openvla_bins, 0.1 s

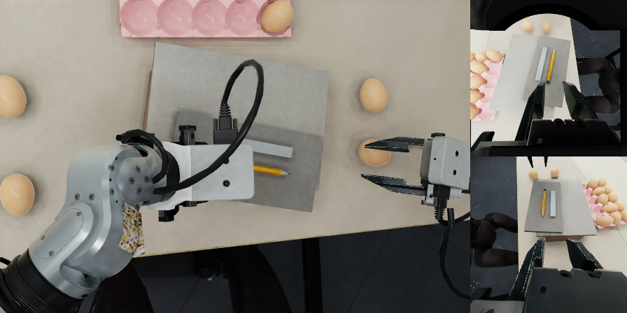R 170 7 641, -91 -11 40, 15 -99 7, 33. L -24 16 569, 46 -1 89, 3 100 0, 29. Camera 699, 30 0 -95

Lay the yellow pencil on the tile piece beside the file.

128 128 128 128 128 128 107 128 128 128 128 128 128 95
